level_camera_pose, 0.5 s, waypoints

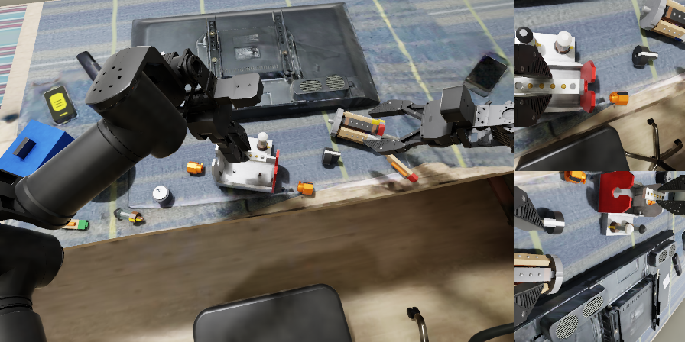R 269 572 351, -66 67 34, 25 -23 94, 66. L -32 562 282, 36 93 -4, -14 1 -99, 20. Camera 691, 0 92 39, 100 0 0
R567643338434567534525477594066 L492641321536593496486501401020

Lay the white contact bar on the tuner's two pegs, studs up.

R568651347457582537531475592080 L491661321534594495486500401000
